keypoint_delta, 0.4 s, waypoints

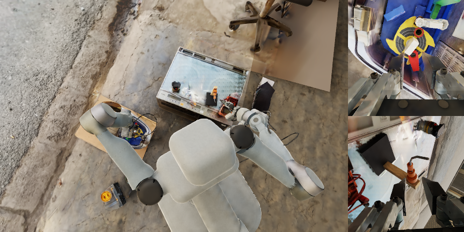R 316 1174 423, -50 57 65, -63 -75 18, 25. L -295 1363 272, 0 100 0, -99 0 11, 25. Camera 1531, 0 96 27, 100 0 0

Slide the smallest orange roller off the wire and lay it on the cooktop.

R489502505516510500501511496 L499501499503500523499500481
